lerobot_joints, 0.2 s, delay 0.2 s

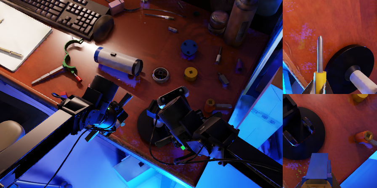R joints 45 90 76 -49 23 12, 314 -88 143, 54 2 -84, 39 -90 22, 24. L joints -29 99 73 -38 6 -71, 350 88 79, 29 -29 -91, 60 -69 41, 12. Camera 2 -4 879, 48 4 -88, 2 -100 -3
{"right_j1.pos": 45.0, "right_j2.pos": 90.1, "right_j3.pos": 75.6, "right_j4.pos": -49.3, "right_j5.pos": 22.5, "right_j6.pos": 12.3, "right_grip.pos": 27, "left_j1.pos": -28.6, "left_j2.pos": 98.9, "left_j3.pos": 72.7, "left_j4.pos": -38.4, "left_j5.pos": 6.2, "left_j6.pos": -70.8, "left_grip.pos": 14}

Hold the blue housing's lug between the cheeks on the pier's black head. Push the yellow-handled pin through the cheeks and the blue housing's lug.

{"right_j1.pos": 40.5, "right_j2.pos": 101.2, "right_j3.pos": 98.9, "right_j4.pos": -67.2, "right_j5.pos": 11.2, "right_j6.pos": -5.1, "right_grip.pos": 0, "left_j1.pos": -27.0, "left_j2.pos": 88.3, "left_j3.pos": 56.6, "left_j4.pos": -20.6, "left_j5.pos": 22.0, "left_j6.pos": -69.5, "left_grip.pos": 0}
